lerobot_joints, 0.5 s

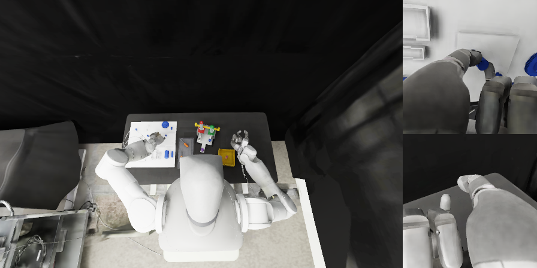R joints 13 -50 69 110 85 -22 31, 494 -290 198, 96 -28 4, -24 -73 65, 25, tips -40 -79 197, -38 -108 196, -19 -77 100, 0 -79 94, 19 -84 81. L joints 100 -45 -56 78 -126 -16 -12, 481 330 55, 30 32 -90, 78 -62 4, 11, tips -38 89 191, -38 108 194, -17 76 101, 2 78 95, 22 81 85. Camera 48 -4 1268, 37 0 -93, -1 -100 -1
{"right_j1.pos": 13.0, "right_j2.pos": -49.8, "right_j3.pos": 68.7, "right_j4.pos": 109.7, "right_j5.pos": 85.4, "right_j6.pos": -22.1, "right_j7.pos": 30.6, "right_grip.pos": 26, "right_thumb_x.pos": -40.0, "right_thumb_y.pos": -78.6, "right_thumb_z.pos": 197.1, "right_index_x.pos": -37.6, "right_index_y.pos": -108.4, "right_index_z.pos": 195.6, "right_middle_x.pos": -18.9, "right_middle_y.pos": -76.7, "right_middle_z.pos": 99.8, "right_ring_x.pos": -0.3, "right_ring_y.pos": -79.1, "right_ring_z.pos": 93.8, "right_little_x.pos": 19.3, "right_little_y.pos": -84.2, "right_little_z.pos": 81.3, "left_j1.pos": 99.8, "left_j2.pos": -45.2, "left_j3.pos": -56.3, "left_j4.pos": 78.1, "left_j5.pos": -126.3, "left_j6.pos": -16.2, "left_j7.pos": -12.3, "left_grip.pos": 12, "left_thumb_x.pos": -38.3, "left_thumb_y.pos": 88.6, "left_thumb_z.pos": 191.3, "left_index_x.pos": -38.5, "left_index_y.pos": 107.9, "left_index_z.pos": 193.8, "left_middle_x.pos": -16.5, "left_middle_y.pos": 76.2, "left_middle_z.pos": 101.3, "left_ring_x.pos": 1.9, "left_ring_y.pos": 78.1, "left_ring_z.pos": 94.8, "left_little_x.pos": 21.6, "left_little_y.pos": 80.9, "left_little_z.pos": 84.9}

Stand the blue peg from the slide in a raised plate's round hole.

{"right_j1.pos": 13.0, "right_j2.pos": -49.8, "right_j3.pos": 68.7, "right_j4.pos": 109.7, "right_j5.pos": 85.4, "right_j6.pos": -22.1, "right_j7.pos": 30.6, "right_grip.pos": 28, "right_thumb_x.pos": -40.0, "right_thumb_y.pos": -78.6, "right_thumb_z.pos": 197.1, "right_index_x.pos": -37.4, "right_index_y.pos": -107.9, "right_index_z.pos": 195.4, "right_middle_x.pos": -18.9, "right_middle_y.pos": -76.7, "right_middle_z.pos": 99.8, "right_ring_x.pos": -0.2, "right_ring_y.pos": -79.0, "right_ring_z.pos": 93.9, "right_little_x.pos": 19.3, "right_little_y.pos": -84.2, "right_little_z.pos": 81.2, "left_j1.pos": 99.7, "left_j2.pos": -44.5, "left_j3.pos": -57.2, "left_j4.pos": 80.6, "left_j5.pos": -129.1, "left_j6.pos": -12.7, "left_j7.pos": -18.0, "left_grip.pos": 0, "left_thumb_x.pos": -38.5, "left_thumb_y.pos": 88.3, "left_thumb_z.pos": 191.5, "left_index_x.pos": -38.4, "left_index_y.pos": 107.7, "left_index_z.pos": 193.7, "left_middle_x.pos": -16.5, "left_middle_y.pos": 76.2, "left_middle_z.pos": 101.3, "left_ring_x.pos": 1.9, "left_ring_y.pos": 78.1, "left_ring_z.pos": 94.8, "left_little_x.pos": 21.6, "left_little_y.pos": 80.9, "left_little_z.pos": 84.9}
